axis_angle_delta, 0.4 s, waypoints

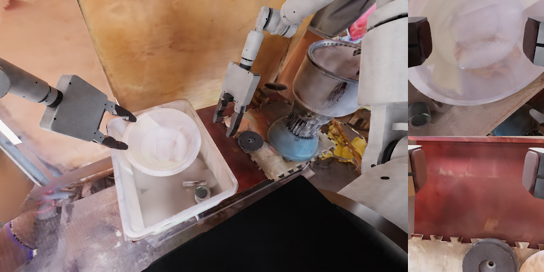R 529 -395 296, -7 30 -95, 100 -3 -9, 101. L 616 9 383, 25 -39 -88, 64 -61 46, 101. Base. Head -29 48. Camera 54 -29 896, 58 -32 -75, -48 -88 0

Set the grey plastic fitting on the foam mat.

right position: -8.2 4.0 15.1; rotation: -0.04 -0.03 1.00 30.2
left position: 0.0 0.0 0.0
base: 0.0 0.0 0.1
head: 0.1 0.1
